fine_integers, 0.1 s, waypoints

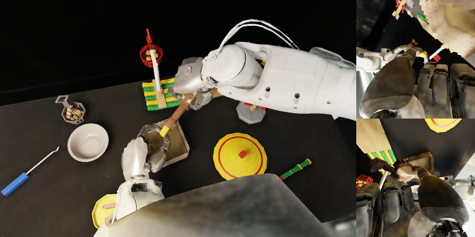R 507 -58 170, 7 -6 -100, -78 -62 -2, 27, tips -54 -73 200, -52 -110 200, -28 -75 100, -8 -78 94, 10 -86 82. L 442 25 125, 57 -71 -42, 78 63 0, 14, tips -43 84 192, -43 107 193, -26 77 97, -6 80 93, 13 86 84. Camera 180 34 788, 41 -8 -91, -20 -98 0
50668,-5784,16959,28047,-13588,1408,2710,-5371,-7269,19954,-5153,-10985,20019,-2832,-7472,9959,-840,-7805,9363,989,-8587,8179,44207,2500,12511,8835,18454,-5664,1441,-4340,8386,19221,-4309,10686,19254,-2587,7718,9730,-559,7954,9313,1318,8630,8387

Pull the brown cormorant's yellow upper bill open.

50461,-5476,17967,27434,-13267,3092,0,-5366,-7266,19956,-5184,-11052,20037,-2832,-7473,9959,-843,-7809,9358,989,-8588,8178,44111,2559,12530,8948,18443,-5799,0,-4339,8386,19221,-4310,10684,19253,-2587,7718,9730,-559,7954,9313,1316,8633,8385
